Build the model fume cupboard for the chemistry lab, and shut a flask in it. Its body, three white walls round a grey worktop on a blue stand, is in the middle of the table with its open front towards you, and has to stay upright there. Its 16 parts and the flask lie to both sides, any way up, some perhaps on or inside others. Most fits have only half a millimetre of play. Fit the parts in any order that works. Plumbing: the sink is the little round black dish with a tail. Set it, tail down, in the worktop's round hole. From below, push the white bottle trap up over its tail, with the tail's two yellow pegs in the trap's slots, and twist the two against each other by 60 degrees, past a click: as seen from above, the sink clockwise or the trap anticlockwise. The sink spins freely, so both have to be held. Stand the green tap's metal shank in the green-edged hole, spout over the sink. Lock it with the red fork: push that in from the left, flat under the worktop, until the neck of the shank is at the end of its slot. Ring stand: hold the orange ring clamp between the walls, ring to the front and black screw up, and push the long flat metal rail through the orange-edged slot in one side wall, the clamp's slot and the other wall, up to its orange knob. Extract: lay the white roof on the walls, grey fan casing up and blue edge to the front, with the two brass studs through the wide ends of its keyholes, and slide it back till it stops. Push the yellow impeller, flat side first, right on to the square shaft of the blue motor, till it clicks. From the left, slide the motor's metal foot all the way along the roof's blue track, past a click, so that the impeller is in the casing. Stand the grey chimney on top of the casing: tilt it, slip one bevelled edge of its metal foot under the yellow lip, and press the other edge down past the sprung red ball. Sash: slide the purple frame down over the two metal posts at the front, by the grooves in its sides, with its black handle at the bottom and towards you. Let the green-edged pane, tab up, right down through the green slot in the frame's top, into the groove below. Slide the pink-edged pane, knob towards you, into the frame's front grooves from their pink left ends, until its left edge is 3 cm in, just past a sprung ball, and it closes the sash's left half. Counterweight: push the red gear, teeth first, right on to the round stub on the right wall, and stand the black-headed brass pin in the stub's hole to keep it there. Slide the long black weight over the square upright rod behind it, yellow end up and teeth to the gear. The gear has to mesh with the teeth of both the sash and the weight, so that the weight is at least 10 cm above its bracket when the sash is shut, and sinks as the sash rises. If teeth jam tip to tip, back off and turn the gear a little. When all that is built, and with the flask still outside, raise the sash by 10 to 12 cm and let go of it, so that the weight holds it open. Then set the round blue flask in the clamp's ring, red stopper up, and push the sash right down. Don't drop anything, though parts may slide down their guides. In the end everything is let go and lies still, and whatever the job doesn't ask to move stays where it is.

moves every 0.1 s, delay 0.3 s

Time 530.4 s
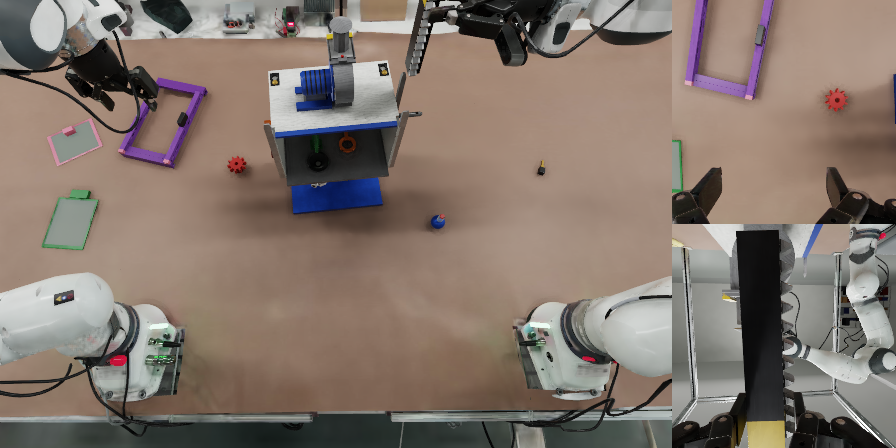C569 R534595377401500488512502401039e635562276 L393652375500600500600500500084e386563255

R499498505
R502497502
R503497499
R503498498
